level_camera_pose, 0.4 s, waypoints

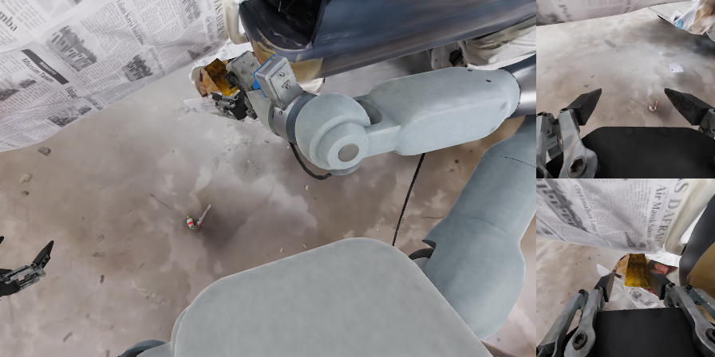R -84 567 331, -56 59 57, 71 0 70, 60. L -485 668 43, 7 59 80, 100 0 -8, 101. Camera 1191, 0 97 25, 100 0 0
R479642333444559557571500570060 L379667261507559580600500492101

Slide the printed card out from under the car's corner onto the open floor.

R474640313436571527537498593060
